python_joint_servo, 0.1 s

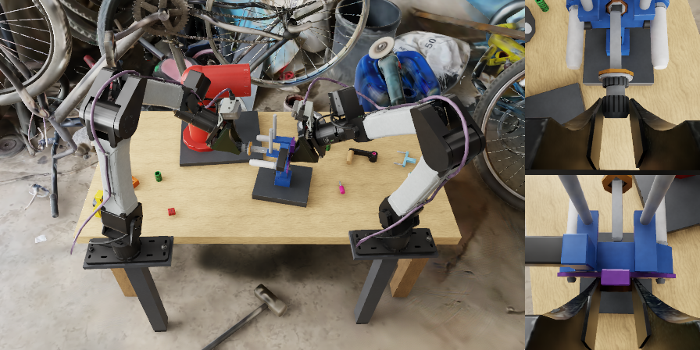R joints 26 78 34 2 -42 -32, 244 -100 550, 20 84 -50, 97 -23 0, 34. L joints -25 103 63 -25 58 66, 282 56 545, -17 -86 -48, -97 22 -5, 28. Camera -578 26 1402, 66 -3 -75, -4 -100 0
right.servo_j([0.453, 1.355, 0.596, 0.027, -0.732, -0.551])
right.gripper.move(0.034)
left.servo_j([-0.443, 1.806, 1.097, -0.441, 1.018, 1.145])
left.gripper.move(0.028)

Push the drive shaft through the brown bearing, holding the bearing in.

right.gripper.move(0.000)
left.servo_j([-0.464, 1.816, 1.110, -0.427, 1.013, 1.126])
left.gripper.move(0.000)
